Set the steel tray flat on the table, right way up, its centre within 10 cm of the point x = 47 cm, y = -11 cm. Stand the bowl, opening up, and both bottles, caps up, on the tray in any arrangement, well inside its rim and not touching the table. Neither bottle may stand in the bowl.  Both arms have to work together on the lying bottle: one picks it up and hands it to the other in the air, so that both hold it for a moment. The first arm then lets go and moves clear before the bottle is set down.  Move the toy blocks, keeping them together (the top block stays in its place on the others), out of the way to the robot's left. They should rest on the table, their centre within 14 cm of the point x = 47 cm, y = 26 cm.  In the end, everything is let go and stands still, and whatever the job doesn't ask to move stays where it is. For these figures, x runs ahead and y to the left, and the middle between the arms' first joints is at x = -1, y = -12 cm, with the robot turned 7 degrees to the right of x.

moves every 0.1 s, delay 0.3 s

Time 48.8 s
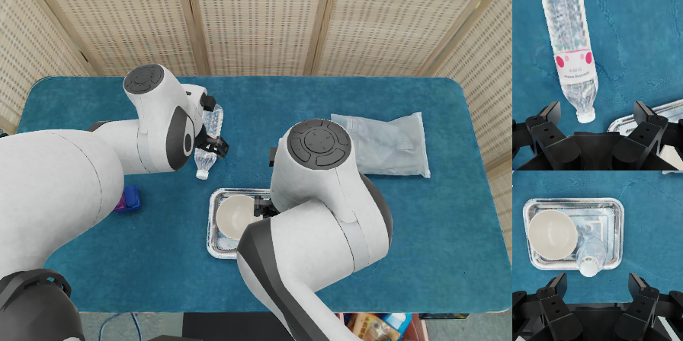C569 R523658284498600499600501496072e567549183 L471690338512599508597490476085e448562238

R527477495501499497500 L496520517504491507500
R520485497501499497500 L497514508503493505500
R515491498501499497500 L497506505502495503500
R512494498500499497500 L497499503501497502500
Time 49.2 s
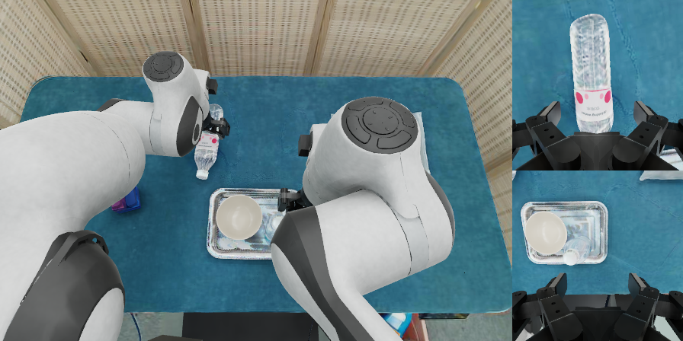C569 R531648283497600500600503496072e572550176 L470695349504599514599498485085e451567245

R511496498500499497500 L496495503
R510496499501500497500 L496495502
R510495499501500497500 L496495501
R508496499 L497496500
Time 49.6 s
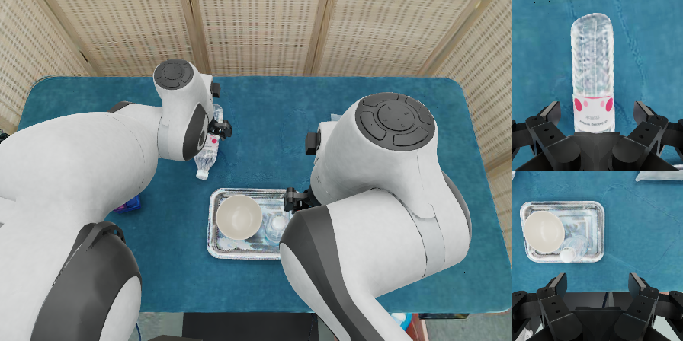C569 R533647283498600499600502497072e573550174 L470697350502599516599500487085e453568247

R506496499 L498497499
R502497499 L499498498
L499498498
L499498497
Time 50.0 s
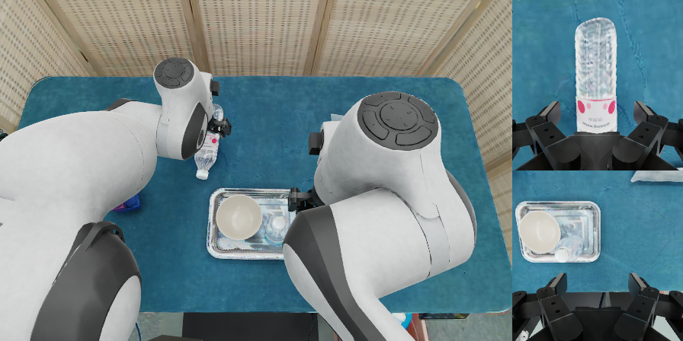C569 R535646283500600500600500497072e573550173 L470697351501599516599501489085e453568247

L499498497
L499498497
L499498497
L499498497
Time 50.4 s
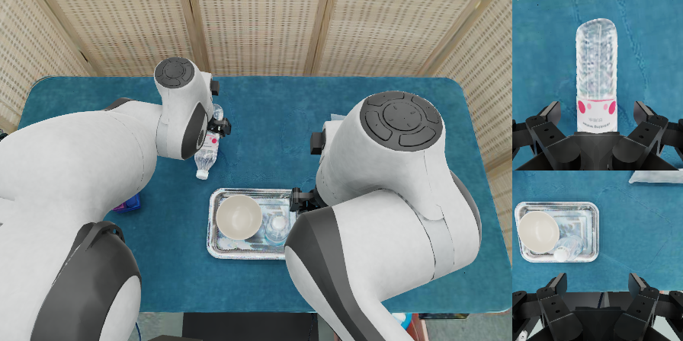C569 R535645283500600500600500497072e573550173 L470697351501599516599501489085e453568247

L499499497
L499499497
L499500498
hold
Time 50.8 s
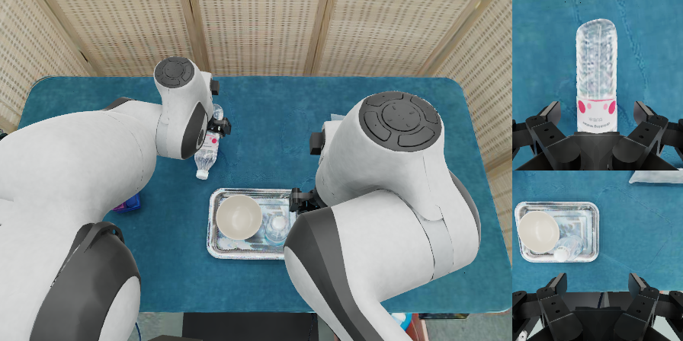C569 R535645283500600500600500497072e573550173 L470696351501599516599501489085e453568247

hold
hold
hold
hold
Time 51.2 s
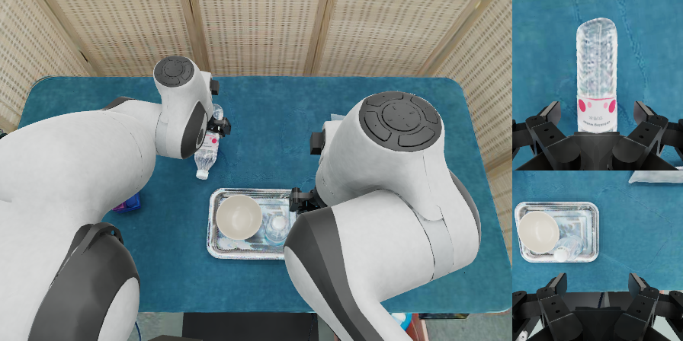C569 R535645282500600500600500497072e573550173 L469696350501599516599501490085e453568247

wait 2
L501511501
L502522502
L502531505
L503539509
L504539512
L504536514
L505530516
L505524517503501498500
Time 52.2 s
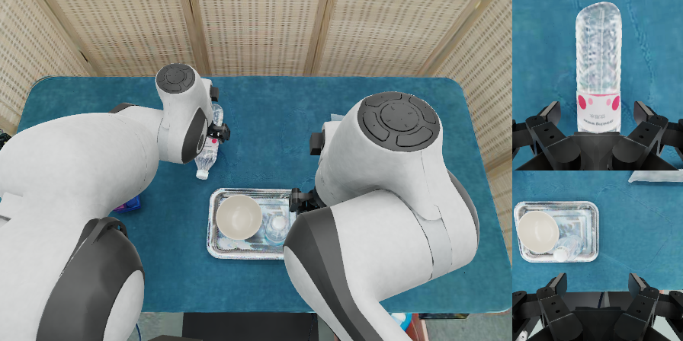C569 R535646282500600500600500497072e573550173 L468703348500599514599502489085e453570249

L505517517503501498500
L505513516502501498500
L505510515
L505508514
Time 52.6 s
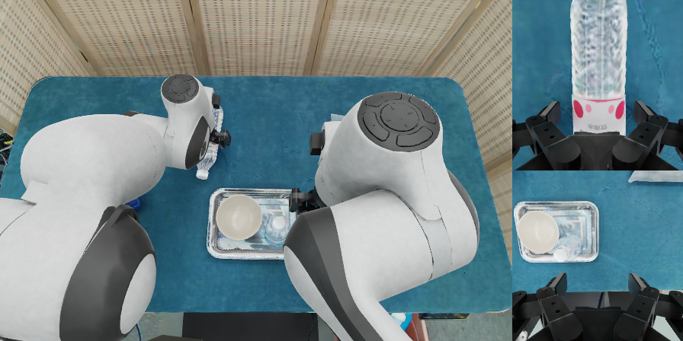C569 R535646282500600500600500497072e573550173 L469709348500599514599502489085e454573252

L505508513502501499460
L505509512502501499460
L504509510502500499460
L503507508502500499460
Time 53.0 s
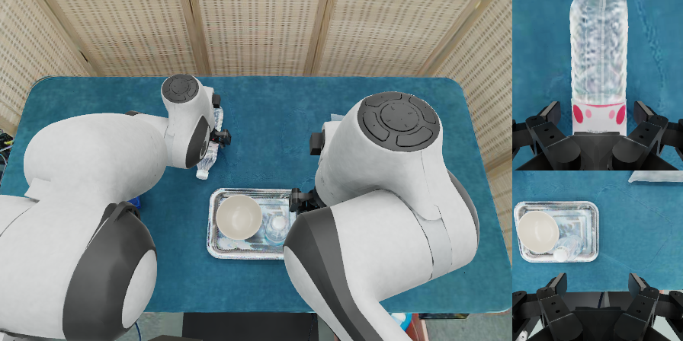C569 R535646282500600500600500497072e573550173 L469709349500599514599502489080e454575254

L502504505501500499460
L501504502500500499460
L501504500500500499460
L500504499500500500460
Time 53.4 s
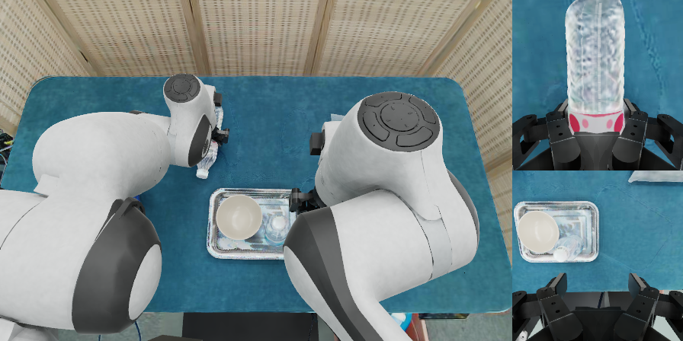C569 R535646282500600500600500497072e573550173 L470711352501599516599501488056e454576255

L500504499
L500504499
L500504499
L500504499
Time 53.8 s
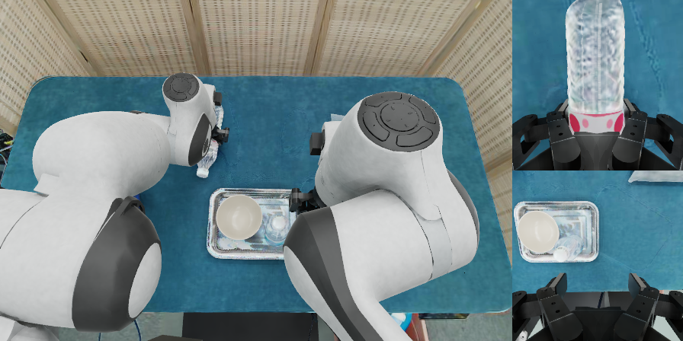C569 R535645283500600500600500497072e573550173 L470711353501599516599501488056e454576255

L500498499
L500493499
L500487499
L500481498
L500470498
L500461496
L499463494
L498469490
L498478489
L497484487497500501490
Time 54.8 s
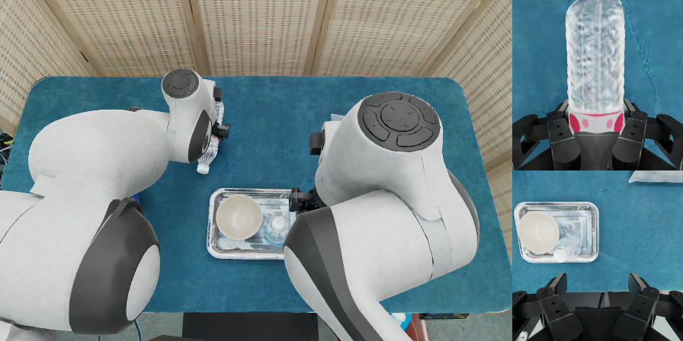C569 R535645283500600500600500497072e573550173 L470706355502598518599500488056e454575254

L497487487497500501490
L497487487497500501490
L497487489
L497489491
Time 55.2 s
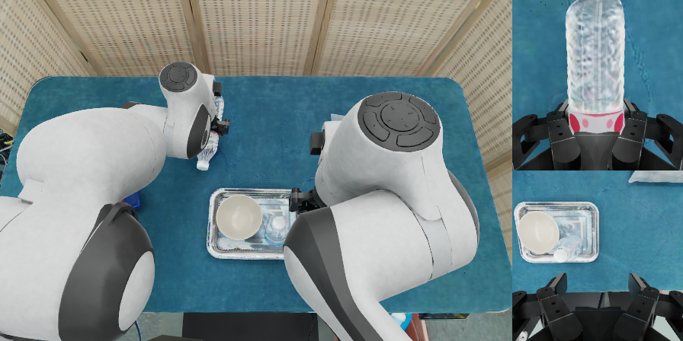C569 R535645283500600500600500497072e573550173 L471704355502598517599500488056e453573252

L497494493
L498498496
L500502498
L500503501
